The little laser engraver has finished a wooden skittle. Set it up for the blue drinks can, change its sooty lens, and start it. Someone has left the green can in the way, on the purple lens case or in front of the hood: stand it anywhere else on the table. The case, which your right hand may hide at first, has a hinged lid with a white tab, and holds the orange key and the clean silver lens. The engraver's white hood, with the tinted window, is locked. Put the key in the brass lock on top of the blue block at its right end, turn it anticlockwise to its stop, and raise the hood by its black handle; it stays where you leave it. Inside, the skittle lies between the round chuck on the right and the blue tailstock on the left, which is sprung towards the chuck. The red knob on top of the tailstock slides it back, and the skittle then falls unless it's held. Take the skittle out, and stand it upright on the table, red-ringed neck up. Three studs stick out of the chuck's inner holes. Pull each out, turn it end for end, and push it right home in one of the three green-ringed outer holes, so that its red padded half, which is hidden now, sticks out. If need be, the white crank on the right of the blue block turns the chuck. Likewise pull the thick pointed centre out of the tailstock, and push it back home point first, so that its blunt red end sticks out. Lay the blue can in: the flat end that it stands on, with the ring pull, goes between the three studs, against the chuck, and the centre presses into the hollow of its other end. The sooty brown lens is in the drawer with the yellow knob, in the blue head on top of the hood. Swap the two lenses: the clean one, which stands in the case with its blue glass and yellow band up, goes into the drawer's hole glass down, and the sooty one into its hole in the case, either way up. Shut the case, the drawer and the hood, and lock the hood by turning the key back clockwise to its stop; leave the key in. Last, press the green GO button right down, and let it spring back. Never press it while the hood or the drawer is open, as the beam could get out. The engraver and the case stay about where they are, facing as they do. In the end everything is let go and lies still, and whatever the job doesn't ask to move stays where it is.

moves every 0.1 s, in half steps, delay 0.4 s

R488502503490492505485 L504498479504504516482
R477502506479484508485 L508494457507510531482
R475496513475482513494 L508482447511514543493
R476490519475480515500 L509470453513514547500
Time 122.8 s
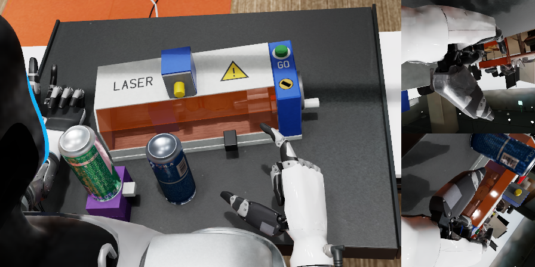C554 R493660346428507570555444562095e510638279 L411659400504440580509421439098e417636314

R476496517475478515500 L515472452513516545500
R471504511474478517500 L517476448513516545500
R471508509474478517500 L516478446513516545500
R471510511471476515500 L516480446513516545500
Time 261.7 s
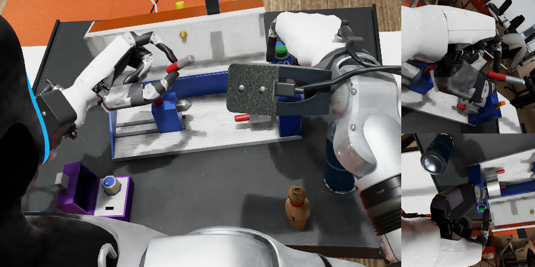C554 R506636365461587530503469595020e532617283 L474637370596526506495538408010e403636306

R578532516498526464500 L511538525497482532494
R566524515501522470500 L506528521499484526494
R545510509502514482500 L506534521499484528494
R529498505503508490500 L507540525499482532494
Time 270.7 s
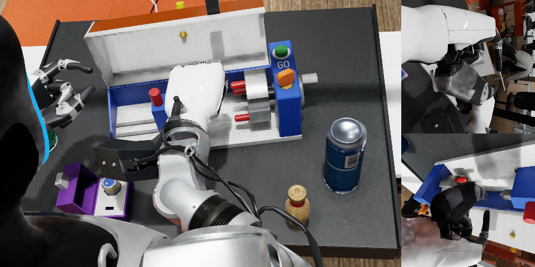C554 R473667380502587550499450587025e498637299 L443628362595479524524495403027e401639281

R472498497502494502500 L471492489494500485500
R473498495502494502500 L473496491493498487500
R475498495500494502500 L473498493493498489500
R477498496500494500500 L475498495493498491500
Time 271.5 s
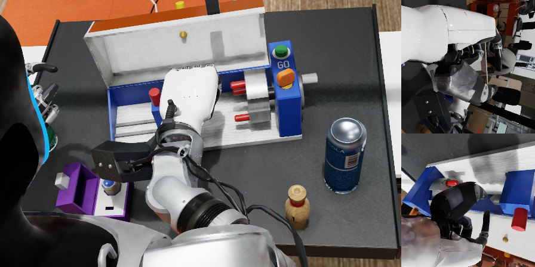C554 R470669382502586550498450587025e495637301 L435622359589463525522489403027e401639277

L490508499
L492506499
L492508499
L492508499
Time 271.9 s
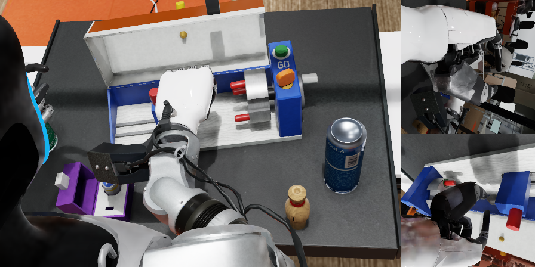C554 R469669381501587550497450587025e495637301 L434621358588460525522487403027e401638276

L494506499
L496504500
L496502500
hold
hold
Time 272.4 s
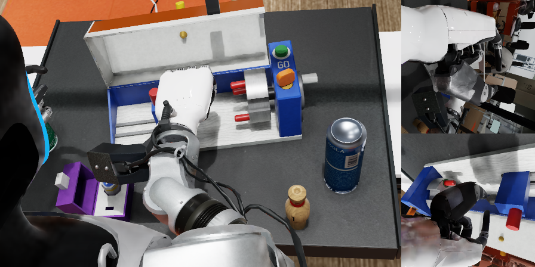C554 R469669381501587550497450587025e495637301 L433622358588460526522486403027e401638276

hold
hold
R498504504
R497510506
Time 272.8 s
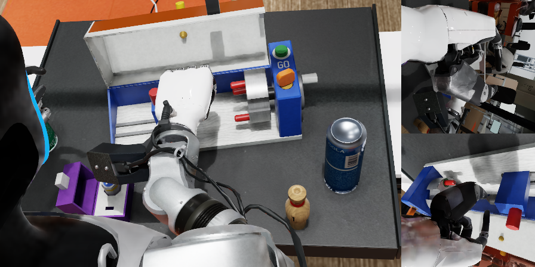C554 R469669381501587550497450587025e494637301 L432622358588460526522485404027e400638276

R497512508
R501516508
R501516508
R501516508
R499516508
R499516508
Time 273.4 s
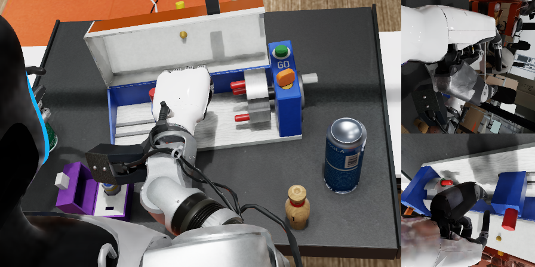C554 R468670382501586551496449586025e493637301 L432622358588460526522485404028e400638276

R499516508
R503512506
R504508502
R502504500
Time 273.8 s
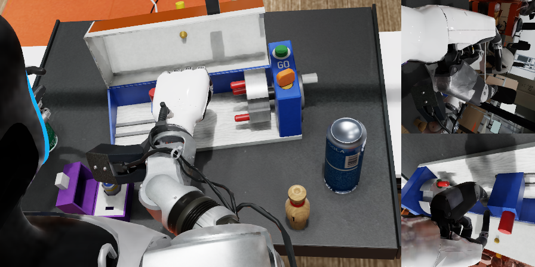C554 R467672384501586551496449586025e491637302 L432622358588460526522485404028e400638276

hold
hold
hold
hold
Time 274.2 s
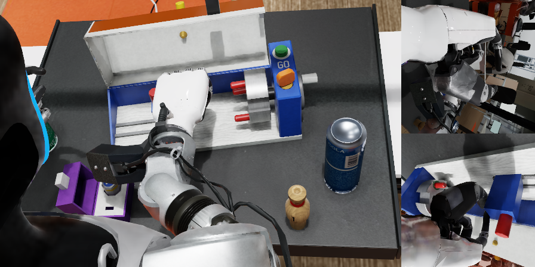C554 R467673384502586550497450586025e490637303 L432622358588460526522485404028e400638276

hold
hold
hold
hold
R502500502502500500472
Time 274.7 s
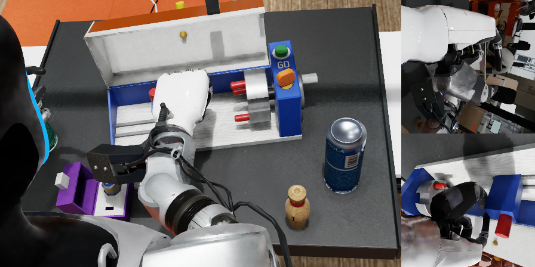C554 R467674384501586550497450586025e490637303 L432622358588460526522485404028e400638276

R502500502502500500472
R500500500500500500485
R502500500500500500485
R500500500500500500485
hold
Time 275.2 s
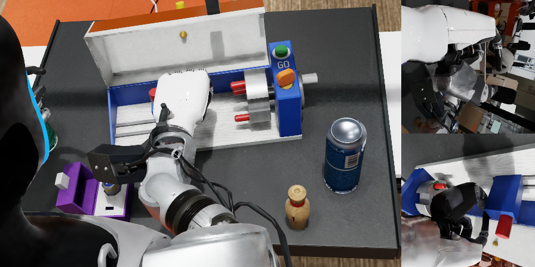C554 R467674384501586551497450586018e491637302 L432622358588460526522485404028e400638276

R516500500
R532500501
R538498502
R542498502
R536500500
R528500499
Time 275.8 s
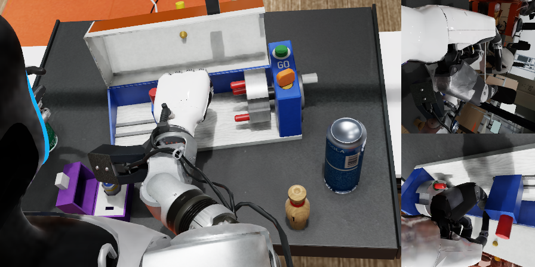C554 R469674384501586551496449586018e492637302 L432622358588460526522485404028e400638276

R517484490495500513490
R510468483492496523490
R499448474490494535490
R489438471486492542490
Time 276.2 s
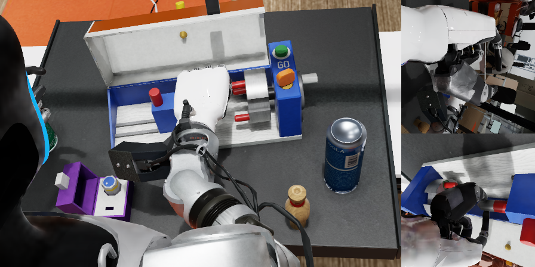C554 R476674385502586550496450586018e498637301 L432622358588460526522485404028e400638276

R487432469487492546490
R485430467487492546490
R486432467485494546490
R488430467485494544490
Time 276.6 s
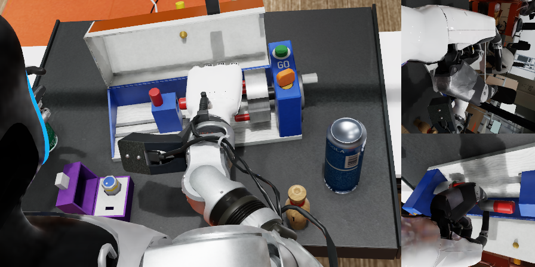C554 R478668381486589544503456590018e504636298 L432622358588460526522485404028e400638276

R492430465485494544490
R494430462485494544490
R494428462485494544490
R494430464485494544490
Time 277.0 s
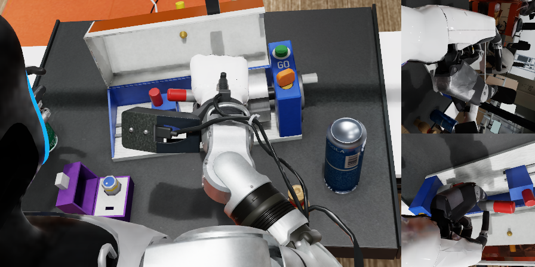C554 R475657375462586535509466594018e510635295 L432622358588460526522485404028e400638276

R494432462485494544490
R496434462485496544490
R496438464484496540490 L530504497
R496444466486496538490 L560506494
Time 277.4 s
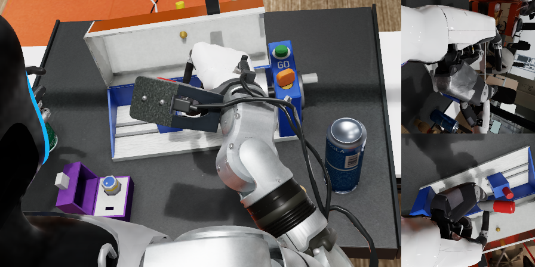C554 R473645369440576525512478597018e512635294 L432622358588460526522485404028e401638276

R497454474487496530490 L572504492
R495454474489496529490 L577502490
R495456474489496529490 L577502490
R497458476489496527490 L575500490
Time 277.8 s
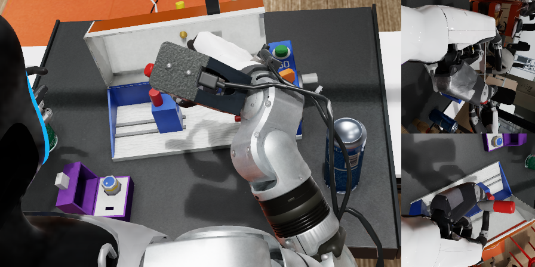C554 R471635363423561517513490599018e513634294 L436623358587459528523484404028e402639275

R498472484494496519490 L553498492
R499486490497498510490 L546496493
R499496494 L543496491
R502500496 L543494491
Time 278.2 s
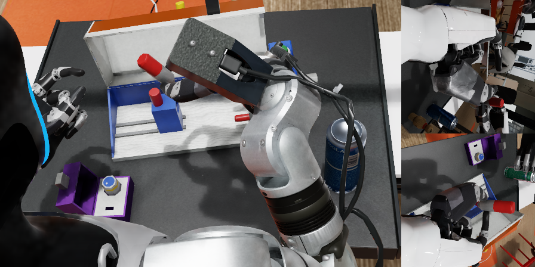C554 R470627359413548512512498599018e512634295 L448624357587460528523483404028e408641275

R502502496 L539494492
R502502496 L533492492
L529492493
L530494495
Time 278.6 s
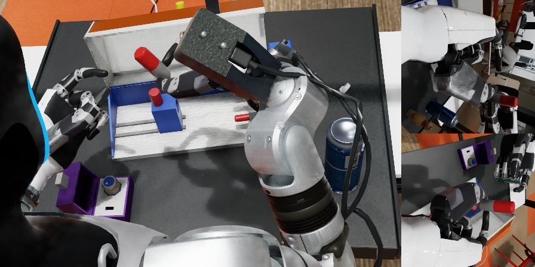C554 R470625359411545511512498599018e512634295 L454625356587461528523484404028e411641274

L530492495
L530494495
L523494494
L517494494
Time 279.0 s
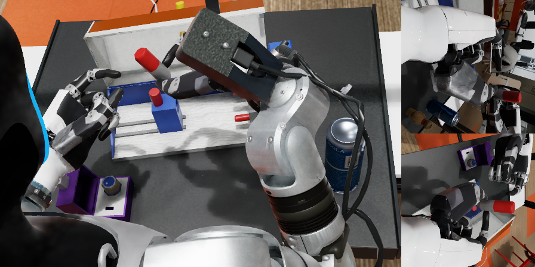C554 R470625358411544511512499599018e512634295 L457625356588461528523484404028e413642274

L514492495
L512492495
L512492495
L512492495
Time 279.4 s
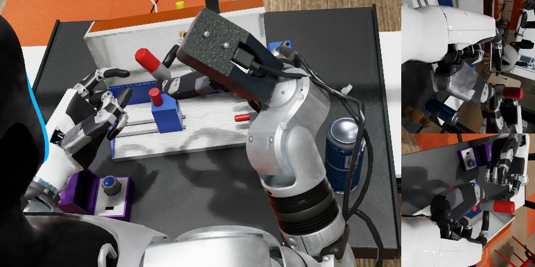C554 R470625358411544511512500599018e512634295 L460625356588462528523484404028e414642275

L510492495
L506494497
L502496500
hold
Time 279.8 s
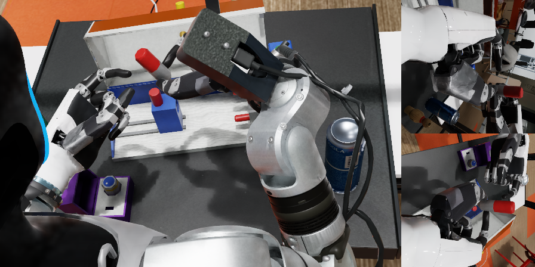C554 R470625358411544511512500599018e512634295 L460625355588461527523485404028e414642275

hold
hold
hold
L506498501500498498500
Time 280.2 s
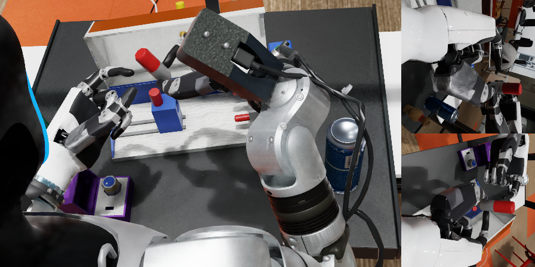C554 R470625358411544511512500599018e512634295 L461624355588461526522485404028e415642275

L510496503
L512496503
L512498503
L514498503
L514498503
L514496503500500500500
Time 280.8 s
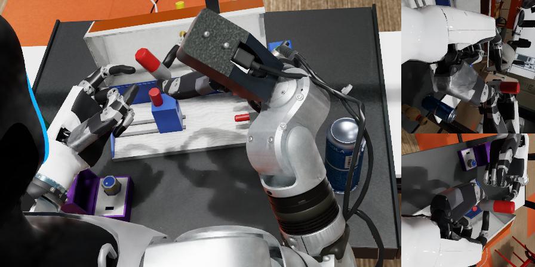C554 R470625358411544511512500599018e512634295 L462623355587460527523486404028e416642275

L514496503
L514496503
L514498503500500500500
L516498502
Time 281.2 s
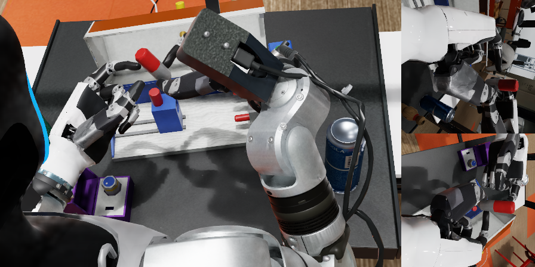C554 R470625358411544511512500599018e512634295 L464622356587460527523486404028e417643276

L514498503
Re500498502 L510500501e497502506
L510500503
L514500503500500500500
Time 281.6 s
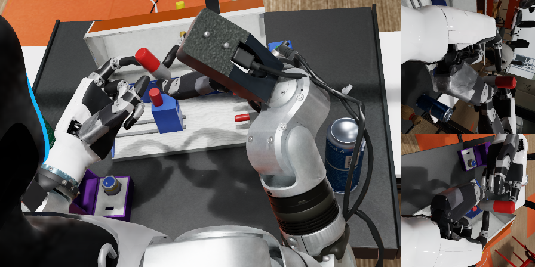C554 R470625358411544511512500599018e512634295 L466621357587459527524486404028e418643277

L512498503
L510502501
L506500499
L504502500
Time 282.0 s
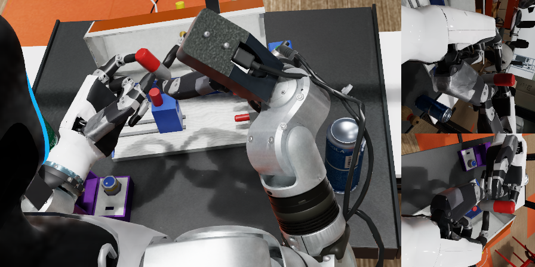C554 R470625358411544510511500599018e512634295 L468620357587459527524487404028e418643278

hold
hold
hold
L504502500500502502469
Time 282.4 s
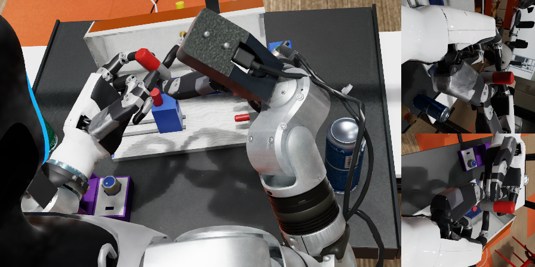C554 R470625358411544511512500599018e512634295 L469621357587459528524487404028e419643279

L504500500500502502469
L502502500500502502487
L502502498500502502487
L502502498500502502487
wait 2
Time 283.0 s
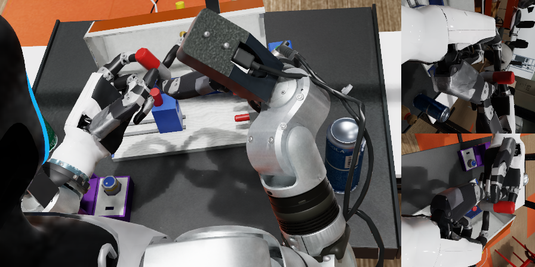C554 R470625358411544511512499599018e512634295 L469621357587459527524487404017e419643279

hold
R500500500500500500519
R500500500500500500519
R500500500500500500515
R500500500500500500505 L496498502
L496496502
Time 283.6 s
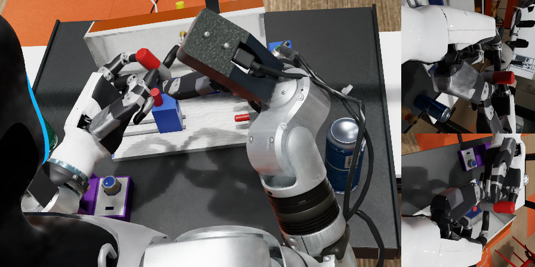C554 R470625358411544511512500599018e512634295 L469621357587460527524487404017e419643279

L496496502
hold
hold
hold
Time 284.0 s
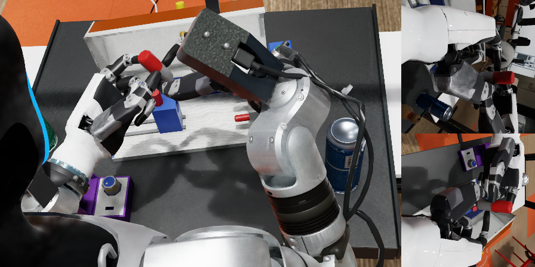C554 R470625358411544510512500599027e512634295 L469621357588460526523487403017e418643279

R524488497502498498500
R548476495504496496500
R542474498515488486500
R524476503524482481500
R507484505530476477500 L500502504490510503490
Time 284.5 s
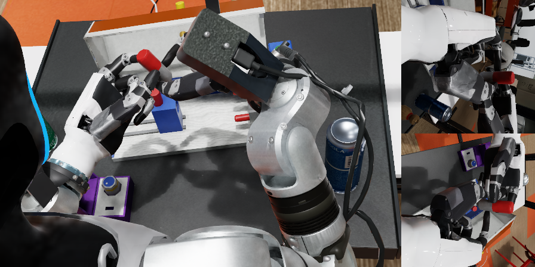C554 R471625358411545511511499599027e513634295 L469621357588460526523487404017e418643279

R501490506532476475500 L499506506478522504490
R497492506532476475500 L501508506468530505490
R495490509532476475500 L500510504464532506490
R495490509532474475500 L500512502465532508490
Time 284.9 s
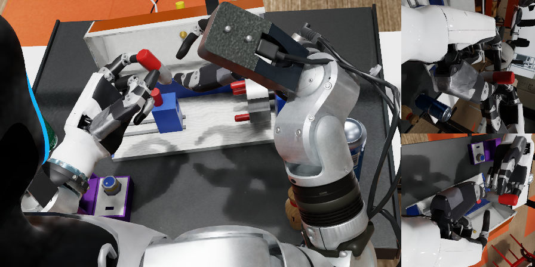C554 R477621358415552508502487599027e517631295 L469621357588461526522487403017e417643281

R495494507530474475500 L496514504465530508490
R494494505530474477500 L496514504464530506490
R494492505530474477500 L497514506464530506490
R496492504532474477500 L497516508463530508490
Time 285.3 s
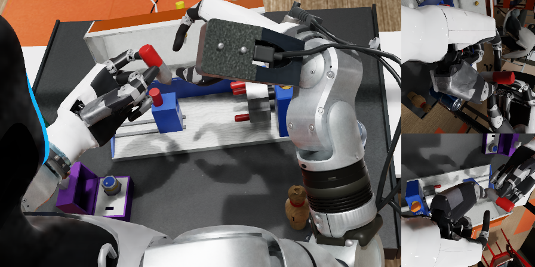C554 R476620359423564508485470594027e518629297 L470621359594469515506471404017e413643290

R496490504532474477500 L495514509463530508490
R498490504530472477500 L495514509462530506490
R498488504530472477500 L495512509462528506490
R502488502530472479500 L497508506462528504490
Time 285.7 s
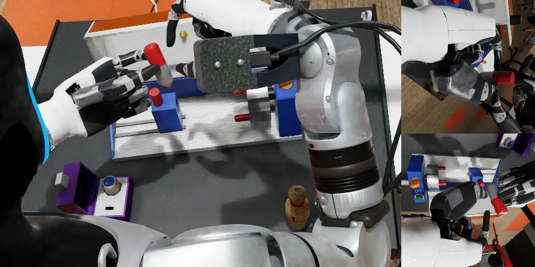C554 R476619360433573509466458584027e520627300 L470622360597476502491454412017e410640302

R502488502530472479500 L497504506462528504490e474440561
R504484500530472479500 L498502504462530506490e472432557
R504484500528472479500 L502496502462530504490
R506482497528472479500 L504492502462526504490
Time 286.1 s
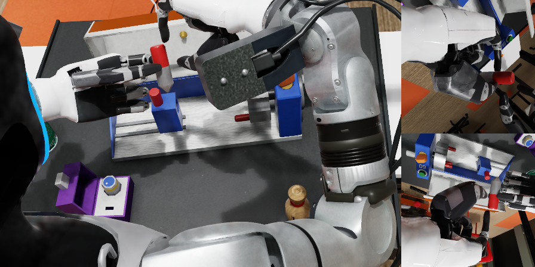C554 R475618361443581513446451568027e521622304 L470624361598481489480437425017e407633315

R508482497528472479500 L502494502460524506490
R508484497528472479500 L498494502463522508490
R508484499528472479500 L498492502463522508490
R504494502520478484500 L496494504469516507490
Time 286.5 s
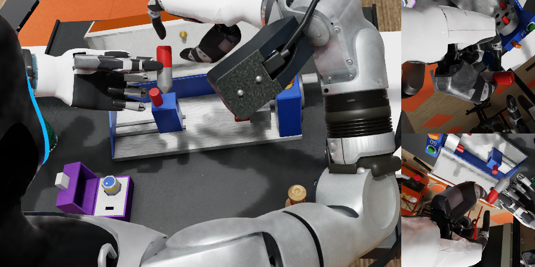C554 R476615361453586520428449548027e521617308 L472625361595483474471423444017e405621325

R500504502513484491500 L493494511475510507490
R496510504509488493500 L495492509478508504490
R495508507510492495500 L497488510482506502490
R494500505506494499500 L495488513490502499490
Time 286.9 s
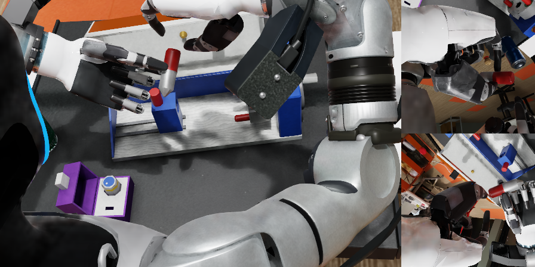C554 R477614361461588527415454527027e521612312 L473625359591484461469411466017e409609332

R498494502 L492488515496496498490
R498490502 L494484515500494496490
R498488502 L497478512499494494490
R498488502 L499478514501494494490
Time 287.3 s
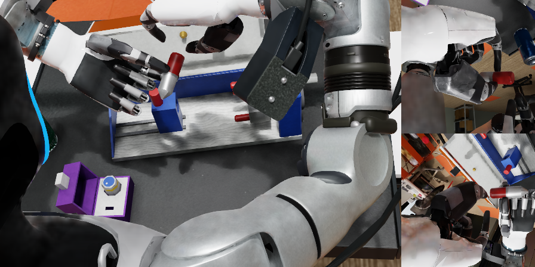C554 R476617362464589529412458521027e520611314 L473626358588483456471407478017e415602335

R498488502 L499478514501494494490
R498492500 L499480512501494494490
R498492498 L501486506
R498494498 L500492502
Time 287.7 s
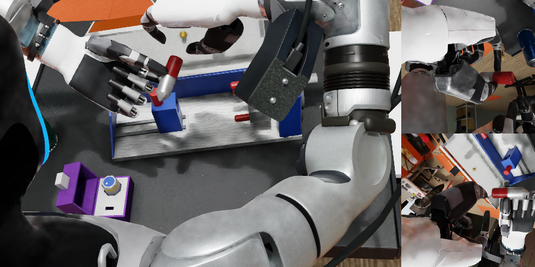C554 R476617362464589529412457520027e520611314 L472626359589483457472406479017e416601336

R500496500 L502494500
hold
hold
hold
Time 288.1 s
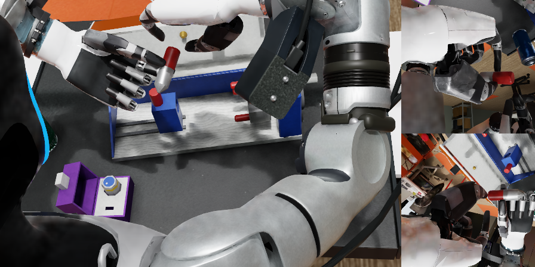C554 R476616362462588529412456520027e520611314 L472624360589482459471407477017e416601336

hold
R498504502
R496510504
R496514504
R496520504
R496524504
R496524504
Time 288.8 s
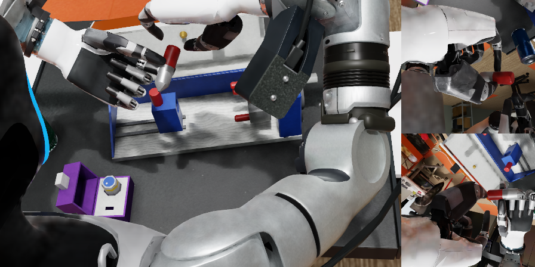C554 R476615362461587529413455519027e519611314 L472624360589481459470407477017e416601336

R496524504
R496524504500502496500
R496522502
R496522502
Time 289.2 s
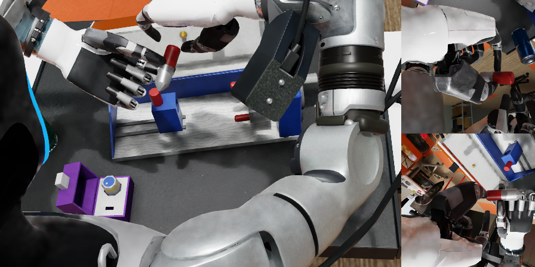C554 R475617363462587530413455519027e518612315 L472624360589481459470407477017e416601336

R496522502
R496522502
R498518502
R500514500
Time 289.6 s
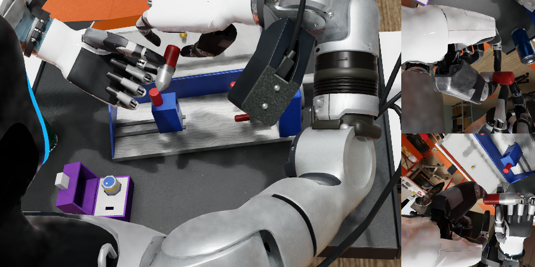C554 R474620364462588530413456520027e517614315 L472624360589481459470407477017e416601336

R500512498
R500510498
R500510498
R500510498
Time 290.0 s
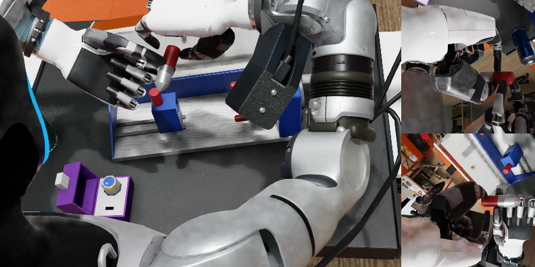C554 R473621364463587531412456519027e516615315 L472624360589482459470407477017e416601336

R500508500
R498504500
hold
hold
R500502500498500500470
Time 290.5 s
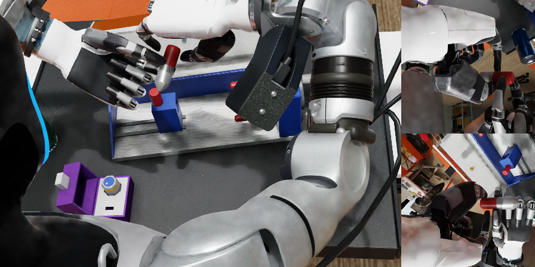C554 R474622364463588530412456520027e516615315 L472624360589481459470407477017e416601336

R500502498498500500470
R498500498498500502486
R498500498498500500486
R498500498498500500486
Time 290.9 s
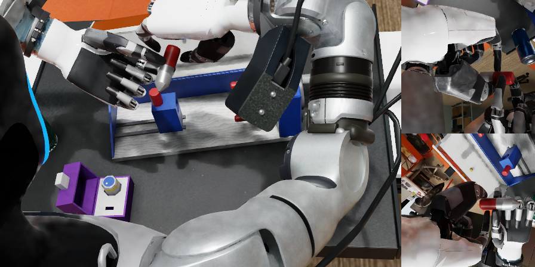C554 R474623364464588530412457520018e516615315 L472624360589481459470407477017e416601336

R498500498
R498498498
R500498500
R500500500 L500500500500502500521
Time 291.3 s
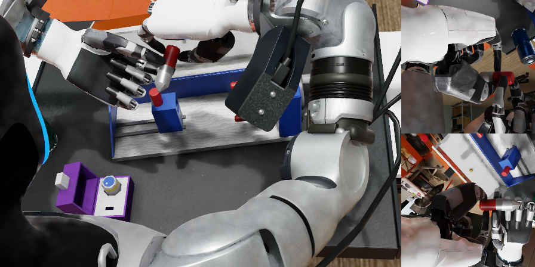C554 R473623364464588529412457521018e516615315 L472624360589481459470407478017e416601336

L500500500500502500521
L500500500500500500513
L496506502500498504505
hold
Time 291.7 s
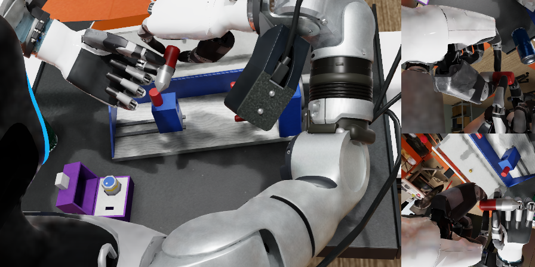C554 R474623364464589529412457521018e516615315 L472624360589481459470407478017e416601336

hold
hold
hold
hold
